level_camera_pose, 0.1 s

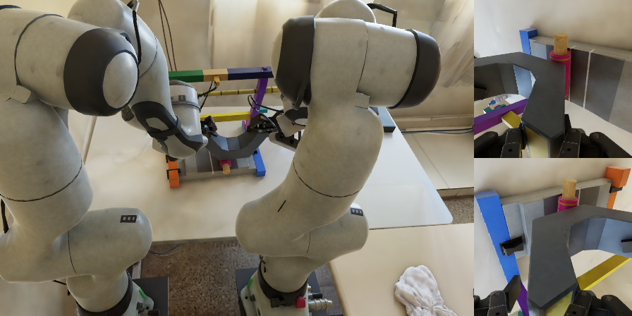R 118 767 816, -57 73 37, -82 -55 -17, 61. L -39 767 784, 50 72 48, -78 62 -13, 41. Camera 922, 5 74 67, 100 -7 0
R529692454443573537418445483061 L490692446550572548422562487041

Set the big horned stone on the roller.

R529691453443573538418445483060 L490692446550572548423562487001
